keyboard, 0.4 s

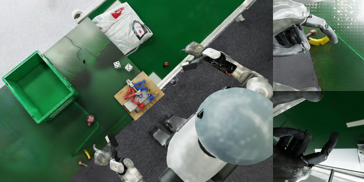R 304 1109 422, -25 97 1, -66 -18 73, 54, tips 96 90 104, 39 160 136, 15 103 70, -4 109 76, -20 105 68. L -217 1169 -130, -20 89 40, 98 20 4, 75, tips 100 -90 96, 42 -174 133, 15 -102 70, -3 -112 70, -17 -107 70. Camera 1236, -1 98 18, 100 1 0

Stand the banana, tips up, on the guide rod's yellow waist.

R> z5 L> a39 f5 s42 i4 q15 l4 x11 thumb -1 -3 1 index 0 5 1
